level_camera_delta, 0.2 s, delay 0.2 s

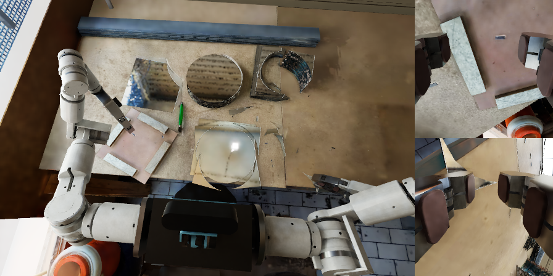R 548 1061 126, -63 68 38, -57 -73 37, 47. L -413 996 405, 1 100 -7, 67 -6 -74, 102. Camera 1088, 1 95 31, 100 -1 0

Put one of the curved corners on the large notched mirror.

R498500495500500500503 L500500500
